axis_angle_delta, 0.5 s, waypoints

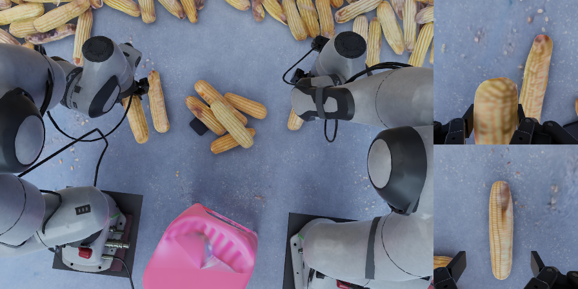R 442 -260 133, -1 0 -100, -25 -97 0, 84. L 360 279 121, -5 -1 -100, 42 -91 -1, 53. Camera 71 -16 1304, 15 2 -99, 11 -99 0

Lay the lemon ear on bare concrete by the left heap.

right position: 0.0 0.0 0.0; gripper: 8.4
left position: -0.3 4.7 -4.4; rotation: 0.15 -0.95 -0.28 2.7; gripper: 1.4
